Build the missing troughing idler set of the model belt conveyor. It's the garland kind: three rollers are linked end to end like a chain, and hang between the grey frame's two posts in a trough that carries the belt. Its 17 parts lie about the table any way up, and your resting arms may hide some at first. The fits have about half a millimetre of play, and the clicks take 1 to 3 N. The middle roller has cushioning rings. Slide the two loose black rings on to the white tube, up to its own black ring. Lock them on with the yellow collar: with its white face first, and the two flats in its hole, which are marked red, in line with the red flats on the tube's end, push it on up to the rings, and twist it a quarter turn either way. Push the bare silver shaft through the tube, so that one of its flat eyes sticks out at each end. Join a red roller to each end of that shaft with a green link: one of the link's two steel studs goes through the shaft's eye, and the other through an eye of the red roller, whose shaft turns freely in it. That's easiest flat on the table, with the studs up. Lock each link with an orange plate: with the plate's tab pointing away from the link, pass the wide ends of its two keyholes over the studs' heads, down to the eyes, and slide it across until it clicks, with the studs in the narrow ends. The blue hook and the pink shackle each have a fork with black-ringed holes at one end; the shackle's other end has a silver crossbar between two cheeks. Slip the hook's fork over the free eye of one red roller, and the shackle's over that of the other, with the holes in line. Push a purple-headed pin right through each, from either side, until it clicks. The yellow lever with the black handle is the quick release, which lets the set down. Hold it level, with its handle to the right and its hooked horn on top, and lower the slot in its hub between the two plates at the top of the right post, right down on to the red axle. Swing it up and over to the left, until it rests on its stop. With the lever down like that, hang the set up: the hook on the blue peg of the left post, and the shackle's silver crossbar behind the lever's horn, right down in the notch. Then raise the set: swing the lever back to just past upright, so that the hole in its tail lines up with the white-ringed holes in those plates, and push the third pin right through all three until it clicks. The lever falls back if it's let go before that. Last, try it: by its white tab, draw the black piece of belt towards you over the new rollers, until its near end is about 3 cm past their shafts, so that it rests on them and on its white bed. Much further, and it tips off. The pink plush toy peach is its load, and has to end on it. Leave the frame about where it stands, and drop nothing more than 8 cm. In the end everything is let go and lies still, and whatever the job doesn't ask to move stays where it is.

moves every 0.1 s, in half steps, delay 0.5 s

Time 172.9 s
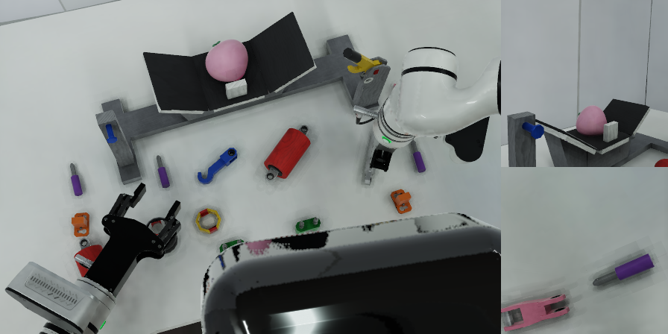C568 R551728347505598521475521406000e593623317 L470702319545517587589500454048e423642223

R490502500
R494502499
R494502499
R492502501
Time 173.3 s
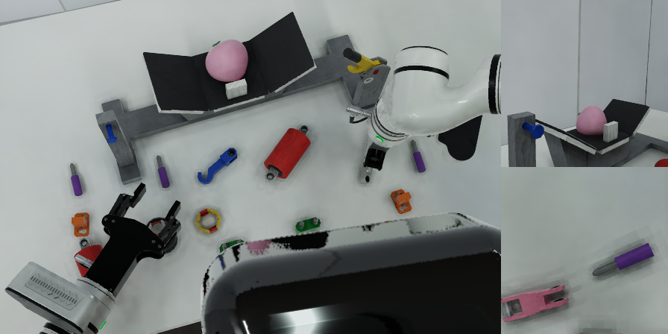C568 R548728348505598521475521406000e591624318 L470702319545517587589500454048e423642223

R494502499
hold
hold
hold
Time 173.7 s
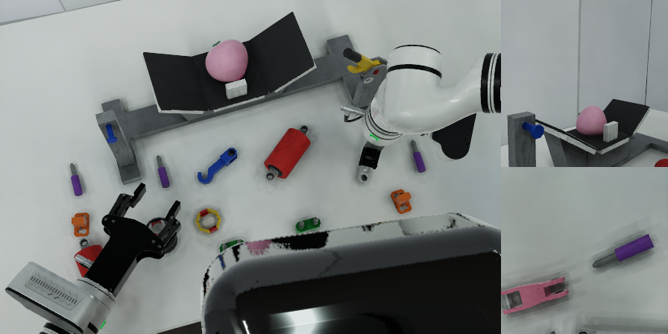C568 R547728348505598521475521406000e589624318 L470702319545517587589500454048e423642223

hold
R500488498 L473494494
R500474498 L445490488
R488466498500502502500 L429498485
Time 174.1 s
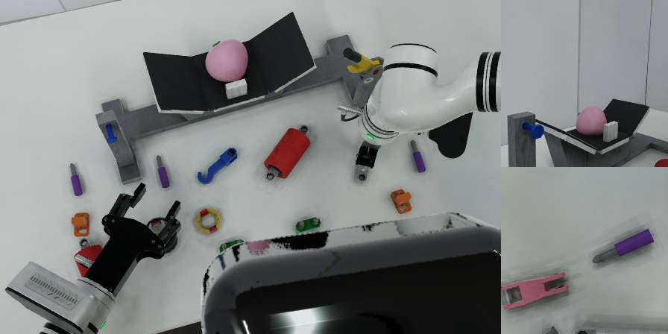C568 R546728348505598521475521406000e588624318 L470702319545517587589500454048e423642223

R479468493 L429504485
R475474490498500502500 L437506487
R460474484495500503540 L469502491
R443474475495500505540 L496498497
